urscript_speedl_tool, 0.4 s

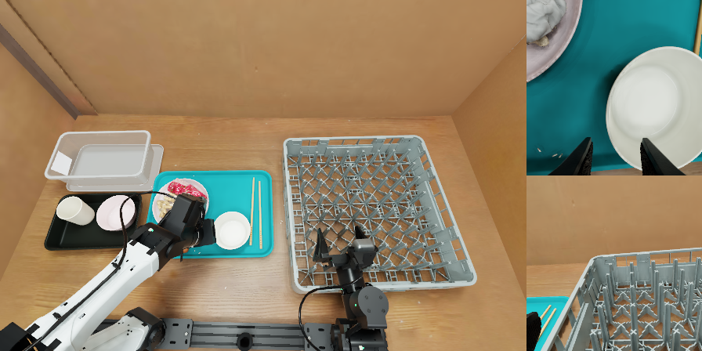R 193 647 184, -10 4 99, 99 11 9, 98. L -157 741 213, 22 91 35, 96 -26 6, 31. Camera 842, 0 88 47, 100 0 0

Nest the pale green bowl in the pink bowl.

speedl(in_tool([0.000, 0.000, 0.000, 0.00, 0.00, 0.00]), a=5) # right
rq_move(2) # right
speedl(in_tool([-0.003, -0.008, 0.110, 0.00, -0.01, 0.00]), a=5) # left
rq_move(174) # left
